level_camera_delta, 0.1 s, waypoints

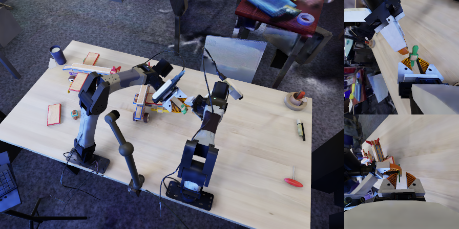R 88 867 578, -40 75 52, 71 61 -34, 35. L 51 902 614, 70 64 -32, -71 56 -43, 30. Camera 1037, 0 85 53, 100 0 0

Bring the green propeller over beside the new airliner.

R505493498501497502501 L500500500500499499470
